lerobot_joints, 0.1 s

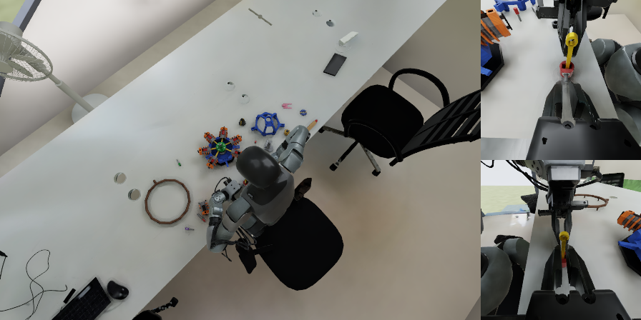R joints -43 -60 100 -10 22 -36 -4, 103 -7 54, 12 95 -28, 99 -13 0, 5. L joints 0 57 -31 -29 -8 9 -49, 109 40 30, -6 -81 -59, -100 8 0, 10. Camera -76 196 1235, 23 -20 -95, -68 -74 -1
{"right_j1.pos": -42.7, "right_j2.pos": -59.9, "right_j3.pos": 100.2, "right_j4.pos": -9.8, "right_j5.pos": 22.3, "right_j6.pos": -35.9, "right_j7.pos": -4.0, "right_grip.pos": 6, "left_j1.pos": -0.1, "left_j2.pos": 56.6, "left_j3.pos": -30.6, "left_j4.pos": -29.1, "left_j5.pos": -7.5, "left_j6.pos": 8.7, "left_j7.pos": -48.9, "left_grip.pos": 13}

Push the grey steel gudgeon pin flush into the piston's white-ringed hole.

{"right_j1.pos": -42.7, "right_j2.pos": -59.9, "right_j3.pos": 100.2, "right_j4.pos": -9.8, "right_j5.pos": 22.3, "right_j6.pos": -35.9, "right_j7.pos": -4.0, "right_grip.pos": 0, "left_j1.pos": 1.4, "left_j2.pos": 58.2, "left_j3.pos": -29.0, "left_j4.pos": -28.2, "left_j5.pos": -8.3, "left_j6.pos": 6.6, "left_j7.pos": -49.1, "left_grip.pos": 0}
